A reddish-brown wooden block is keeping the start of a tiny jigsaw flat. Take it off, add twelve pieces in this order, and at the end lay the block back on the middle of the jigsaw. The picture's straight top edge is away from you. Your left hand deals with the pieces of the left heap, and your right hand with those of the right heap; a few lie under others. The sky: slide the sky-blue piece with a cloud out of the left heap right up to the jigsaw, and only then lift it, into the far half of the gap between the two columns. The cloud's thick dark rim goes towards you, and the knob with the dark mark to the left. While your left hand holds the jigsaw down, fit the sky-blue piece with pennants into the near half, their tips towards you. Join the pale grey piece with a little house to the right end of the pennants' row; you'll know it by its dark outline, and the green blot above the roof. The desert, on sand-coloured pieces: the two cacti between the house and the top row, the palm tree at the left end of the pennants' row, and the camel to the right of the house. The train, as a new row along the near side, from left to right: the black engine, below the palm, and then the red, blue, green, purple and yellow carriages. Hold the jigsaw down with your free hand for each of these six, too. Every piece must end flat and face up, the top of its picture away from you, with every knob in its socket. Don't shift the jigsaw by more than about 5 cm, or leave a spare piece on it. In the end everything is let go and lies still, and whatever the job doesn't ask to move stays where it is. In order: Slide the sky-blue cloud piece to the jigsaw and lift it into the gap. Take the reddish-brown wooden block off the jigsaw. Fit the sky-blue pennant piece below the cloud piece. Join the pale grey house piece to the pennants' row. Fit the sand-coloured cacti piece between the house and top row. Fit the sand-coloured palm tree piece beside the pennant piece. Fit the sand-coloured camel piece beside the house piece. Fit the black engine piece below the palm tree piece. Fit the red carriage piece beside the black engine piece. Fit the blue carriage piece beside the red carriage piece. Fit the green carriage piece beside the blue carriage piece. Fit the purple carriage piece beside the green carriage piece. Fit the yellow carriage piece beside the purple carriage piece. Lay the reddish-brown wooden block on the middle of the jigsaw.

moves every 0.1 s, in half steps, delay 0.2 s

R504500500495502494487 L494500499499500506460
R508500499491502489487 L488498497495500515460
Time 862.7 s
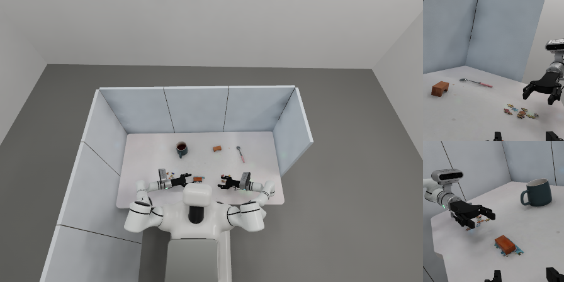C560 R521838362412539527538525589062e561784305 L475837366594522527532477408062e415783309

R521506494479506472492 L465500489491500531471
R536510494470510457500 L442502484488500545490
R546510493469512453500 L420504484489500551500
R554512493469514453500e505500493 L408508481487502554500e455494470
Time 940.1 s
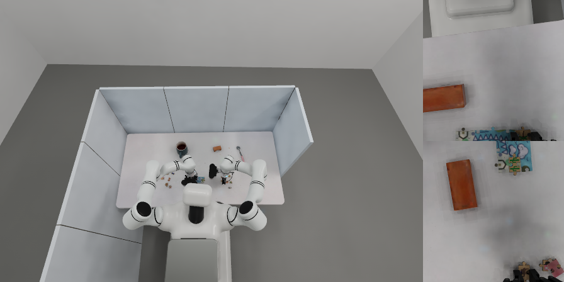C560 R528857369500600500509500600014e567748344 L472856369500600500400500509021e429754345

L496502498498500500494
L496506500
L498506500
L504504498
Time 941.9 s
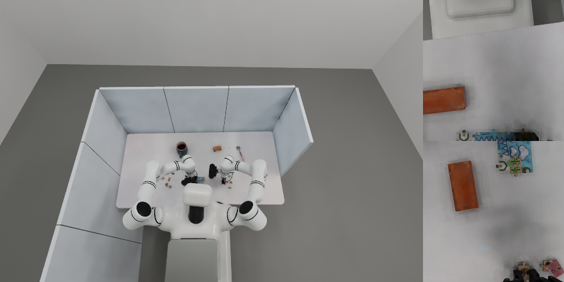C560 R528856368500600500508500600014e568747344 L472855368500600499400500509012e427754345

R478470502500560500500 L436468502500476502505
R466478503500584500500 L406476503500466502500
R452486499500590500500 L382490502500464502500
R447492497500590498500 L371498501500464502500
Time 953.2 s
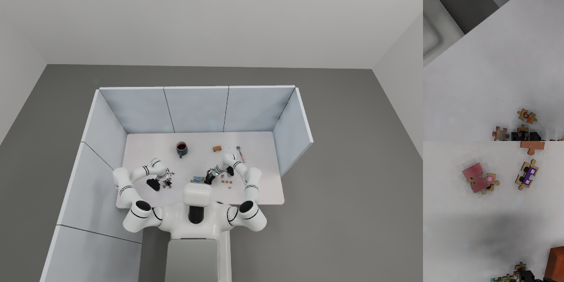C560 R495856365454587483505483402000e559762338 L429857363500600500419500559018e392752333

hold
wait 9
R500502500 L500502498500500500492
R502502500 L500502498500500500492
L500502500500500500495
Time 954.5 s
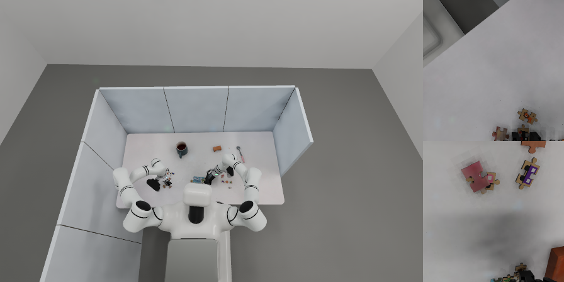C560 R494857365453587483505483402000e559762338 L429858363500600500419500559015e392752333

hold
hold
hold
L500500500500500500506
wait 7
L500488500
L500476500
L510462503500510500500
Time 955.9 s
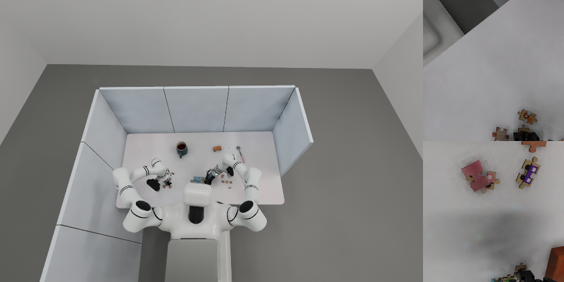C560 R494857365453587483505483402000e558762338 L429857363500600500419500559014e392751333

L520456504500520500500
L559462506500538500500
L589472507502554500500
L625488502500560498500
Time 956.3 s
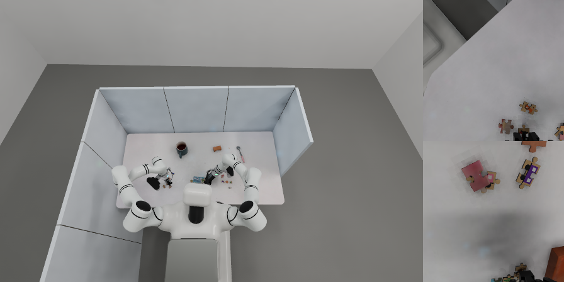C560 R494857365453587483505483402000e558762338 L433850363499600500429500571014e396748337

L633498499500560500500
L639504500500560500500
L639508498500560500500
L624510496498558500500e613518509
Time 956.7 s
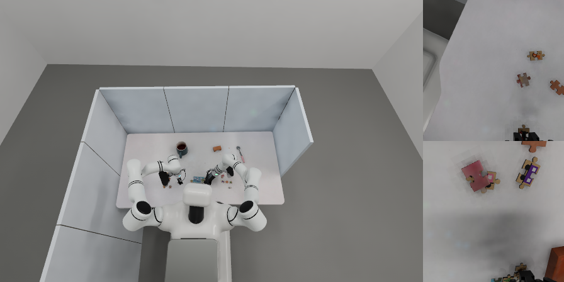C560 R494857365453587483505483402000e558762338 L462849365499600501471499596014e416749344

L610510493498556498500e604516498
L568508493500538500500
L540502494500522498500
L516500498500510500500
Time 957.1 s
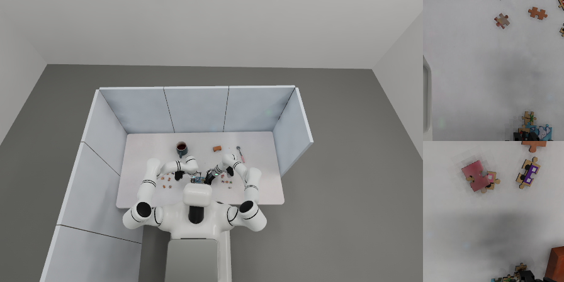C560 R494857365453587483505483402000e558762338 L479851364500600500503500600014e431751346

L506500499
hold
hold
hold
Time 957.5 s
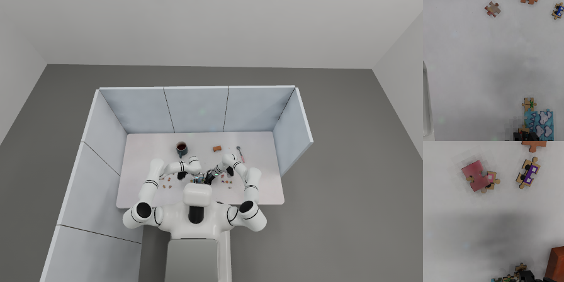C560 R494857365453587483505483402000e558762338 L481851364500600500508500600014e434751346

L490502501
L480506502
L464512506500498500500
L457516508
L465516508
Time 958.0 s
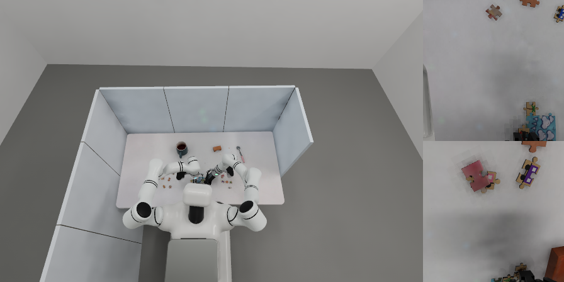C560 R494857365453587483505483402000e558762338 L477853364500600500508500600014e431752346

L475514507
L488512503
L494510503
L498508502
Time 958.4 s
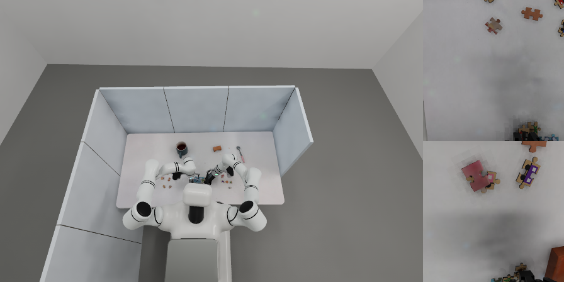C560 R494857365453587483505483402000e558762338 L473855365500600500507500600014e428753345

L500508498
L500504498
L500502500
hold
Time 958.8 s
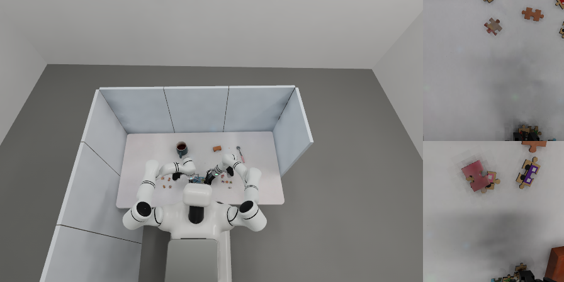C560 R494857365453587483505483402000e558762338 L472857365500600500507500600014e428754345

hold
hold
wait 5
L500502500500498500514
hold
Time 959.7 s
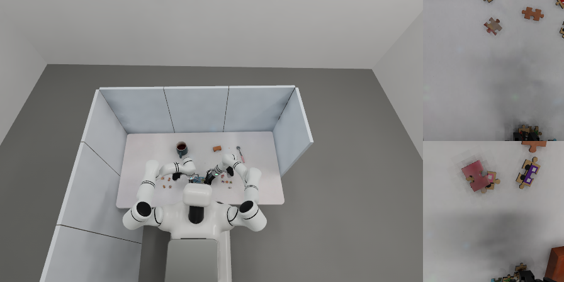C560 R494857365453587483505483402000e558762338 L472857365500600500507500600014e428754345

L500500500500500500496
L500500502500500500491
L498500500500500500495
hold
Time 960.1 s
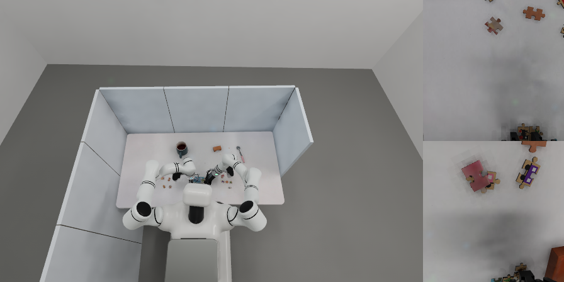C560 R494857365453586483505483402000e558762338 L472857365500600500507500600016e428754345

hold
hold
L498496502
L500494500
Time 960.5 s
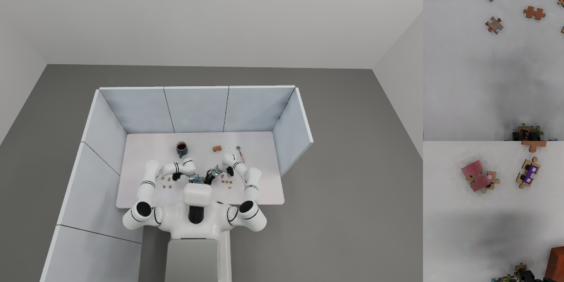C560 R494857365453586483505483402000e558762338 L472857365500600500506500600015e428754345

L498496500500500500493
L494498501500500500493
L494502501
L498506500
L500506500
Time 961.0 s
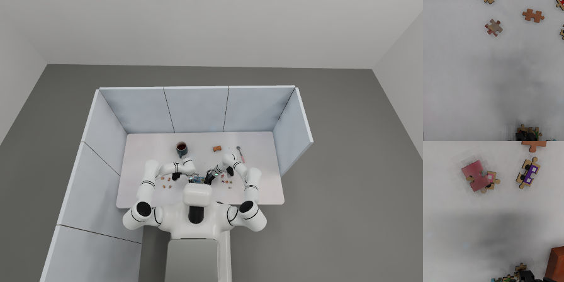C560 R494857365453586483505483402000e558762338 L472857365500600500506500600007e427754345

L502504498
L502504498
L500504498
hold
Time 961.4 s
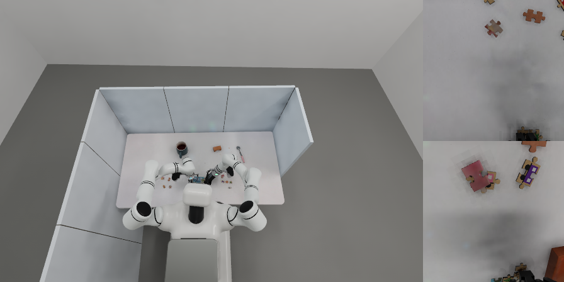C560 R494857365453586483505483402000e558762338 L471857365500600500506500600007e427754345

hold
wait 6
L502488500
L502476500
L485462508500512500519
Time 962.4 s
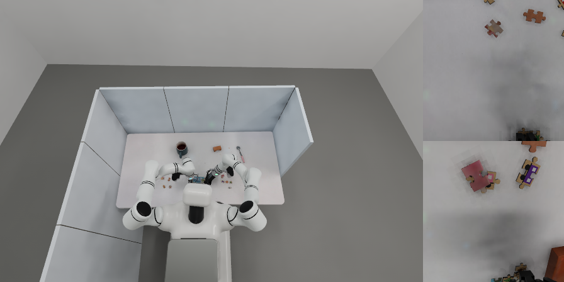C560 R494857365453586483505483402000e558762338 L472857364500600500507500600007e426753345

L469456513500524500519
L429466529502546502512
L395478538502564502500
L362492548502564502500
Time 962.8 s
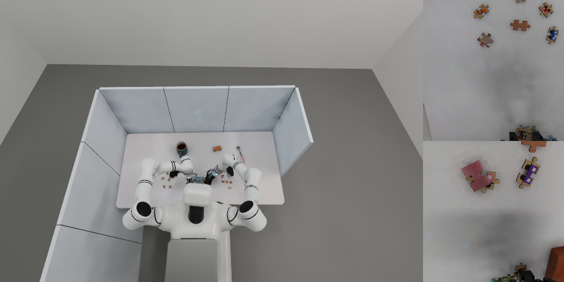C560 R494857365453586483505483402000e558762338 L467850366501600499530500595025e419749346

L354502549500564500500
L364506544500562502500
L381506540502560502500
L426504523502542500500e466502481
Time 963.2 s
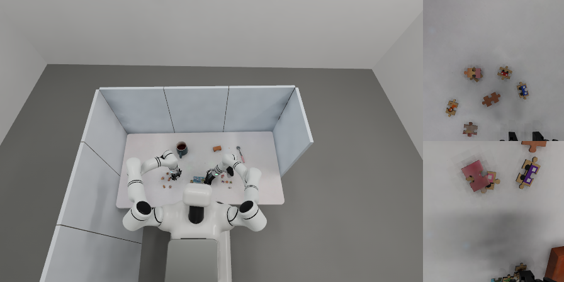C560 R494857365453586483505483402000e559762338 L437850375500600499580500561025e404745343

L457502512500520500500e481504488
L484500504500508500500
L492498503
L496498504
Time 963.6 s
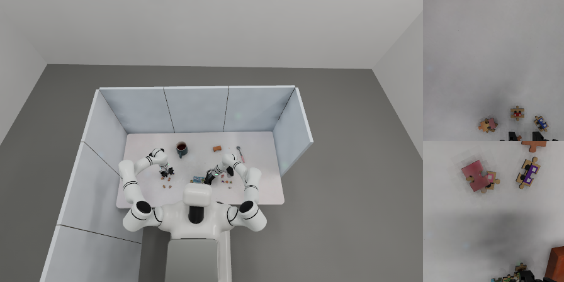C560 R494857365453586483505483402000e559762338 L430851377500600500588500548025e399745341

L496498504
L496498504
L498498502
hold
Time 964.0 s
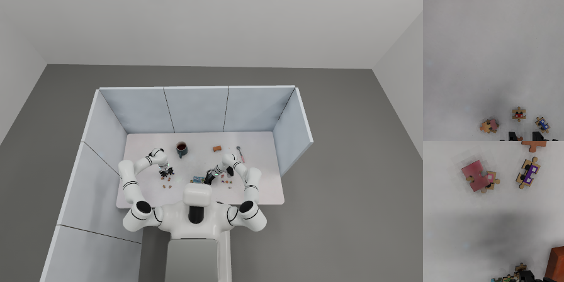C560 R494857365453586483505483402000e559762338 L430851377500600500588500548025e399745341

hold
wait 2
L497502506
L493508513
L492514521
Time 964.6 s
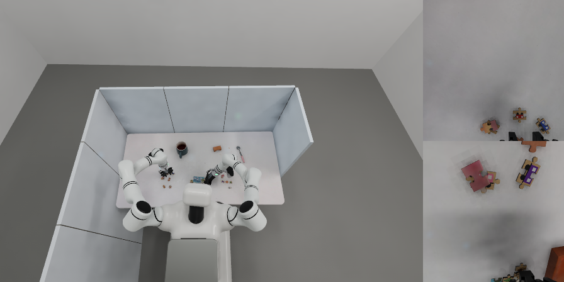C560 R494857365453586483505483402000e559762338 L429851378500600500588500548025e399745341

L494518523
L498518516
L501518510498498498500
L504516504
